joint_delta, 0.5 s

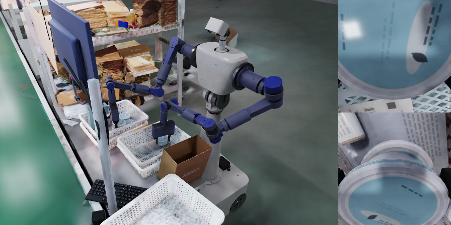R joints -54 101 110 -78 -20 109 -3, 610 -330 148, 3 2 -100, -25 -97 -3, 82. L joints 24 107 5 -65 -67 80 15, 390 -65 66, 2 -4 -100, -99 17 -3, 81. Camera 1080 1033 1188, -46 -68 -56, -83 56 0

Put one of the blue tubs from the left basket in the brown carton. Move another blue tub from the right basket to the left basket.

R506522451386485633441482 L451447409362485610447483
